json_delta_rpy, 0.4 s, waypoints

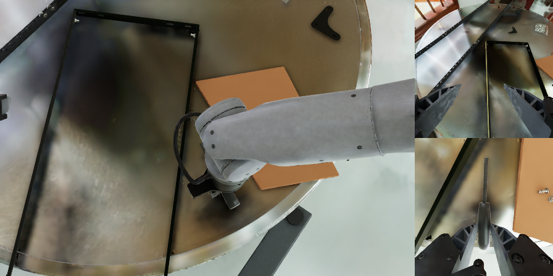R 312 -79 36, 0 0 -100, 34 -94 0, 20. L 460 297 217, 54 -16 -82, -26 -97 1, 83. Camera 91 -14 874, 36 -5 -93, -14 -99 0

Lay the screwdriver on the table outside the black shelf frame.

{"right": {"position": {"x": -0.5, "y": 0.5, "z": -14.2}, "rotation": {"roll": -0.1, "pitch": 0.0, "yaw": -0.3}, "grip": 0.00}}
